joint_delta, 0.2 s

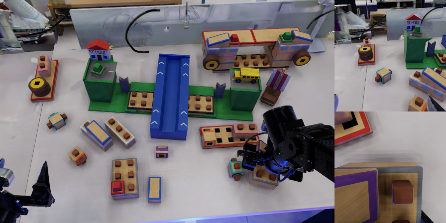R joints 11 83 47 -38 5 26, 283 -262 39, 25 -4 -97, -25 -97 -2, 63. L joints 2 2 1 -3 5 3, 246 292 145, 99 -6 -12, -7 -100 -3, 88. Camera -2 0 710, 56 -2 -83, -2 -100 1

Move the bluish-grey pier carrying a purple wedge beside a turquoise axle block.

R501503501502516501460
